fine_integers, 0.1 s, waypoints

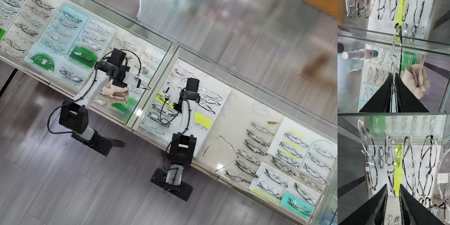R 367 -69 46, -5 25 -97, 100 2 -5, 26. L 346 197 108, 18 -30 -94, -97 -20 -12, 8. Camera 133 -139 1522, 11 6 -99, 48 -88 0
36697,-6874,4563,-20491,-20732,-2123,2607,34556,19652,10819,22894,-19090,5029,814

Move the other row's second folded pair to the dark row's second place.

36420,-6972,3568,-20466,-20723,-2274,2646,34601,19674,10748,22831,-19220,4957,346
